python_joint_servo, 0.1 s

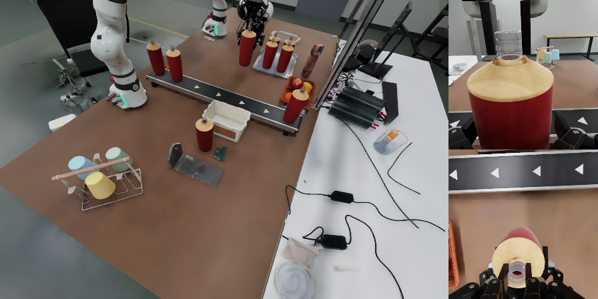R joints 34 23 12 -76 -5 98 136, 485 -72 370, 0 0 -100, -100 -2 0, 24. L joints -19 28 -27 -106 -102 140 139, 482 -79 274, 0 -97 -25, -100 0 -1, 88. Camera 835 -1113 772, -22 55 -81, 89 45 6
right.servo_j([0.592, 0.399, 0.218, -1.322, -0.092, 1.705, 2.367])
right.gripper.move(0.024)
left.servo_j([-0.334, 0.497, -0.479, -1.844, -1.789, 2.443, 2.425])
left.gripper.move(0.088)

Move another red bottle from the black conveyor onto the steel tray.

right.servo_j([0.592, 0.399, 0.217, -1.323, -0.092, 1.705, 2.364])
right.gripper.move(0.000)
left.servo_j([-0.332, 0.496, -0.491, -1.841, -1.814, 2.469, 2.415])
